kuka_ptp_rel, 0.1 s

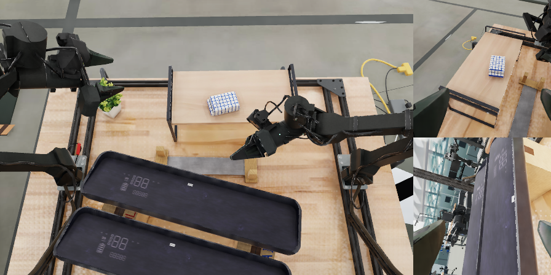R joints -11 75 41 21 -37 64, -18 -59 251, -41 90 -17, 36 -1 -93, 80. L joints 32 60 93 -64 8 4, 121 228 415, 35 -80 -50, -92 -40 0, 80. Camera -305 13 1015, 41 0 -91, 0 -100 0

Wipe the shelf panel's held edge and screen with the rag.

R: PTP_REL {A1 -0.36, A2 -1.57, A3 1.02, A4 -3.48, A5 -0.30, A6 -2.29}
R: GRIP(81.0)
L: GRIP(80.7)
